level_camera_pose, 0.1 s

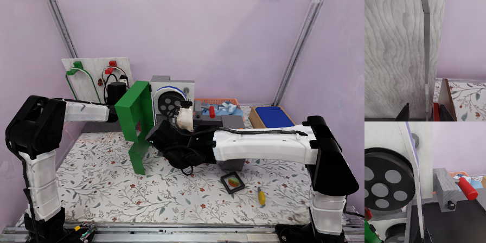R 10 392 459, 9 20 98, 100 2 -10, 2. L -266 454 747, -4 26 97, 100 0 4, 36. Camera 647, -1 64 77, 100 1 0
R502598365509520598600502490002 L433614437496526597600500504036

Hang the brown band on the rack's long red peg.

R502605369507523597600500493000 L435609427500524597600499500036
